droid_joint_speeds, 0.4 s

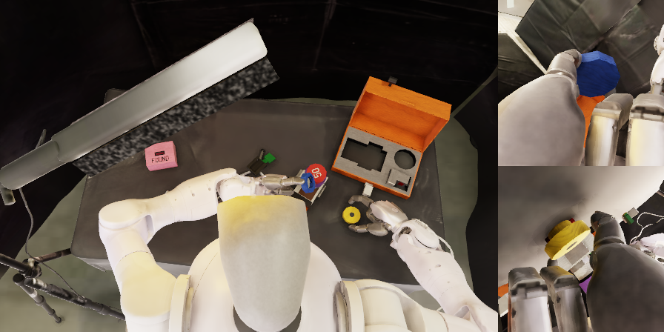R joints -19 -66 74 92 -96 -10 26, 306 -298 21, 2 69 -73, -100 4 1, 70, tips -48 -63 200, -45 -145 198, -18 -80 97, 2 -80 89, 20 -86 80. L joints 56 -33 2 89 12 18 -14, 349 -119 198, -25 -81 53, 14 -57 -81, 54, tips -46 72 199, -44 139 199, -16 78 99, 5 79 94, 23 83 83. Camera 9 25 1272, 34 2 -94, 3 -100 -1

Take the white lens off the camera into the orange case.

[-0.42, -0.10, 0.16, 0.78, 0.01, -0.67, -1.06, 0.24, 0.000, 0.000, 0.000, 0.000, 0.000, 0.000, 0.000, 0.000, 0.000, 0.000, 0.000, 0.000, 0.000, 0.000, 0.000, 0.40, 0.04, -0.16, 0.01, -0.76, -0.77, 0.35, 0.56, 0.000, 0.000, 0.000, 0.000, 0.000, 0.000, 0.000, 0.000, 0.000, 0.000, 0.000, 0.000, 0.000, 0.000, 0.000]
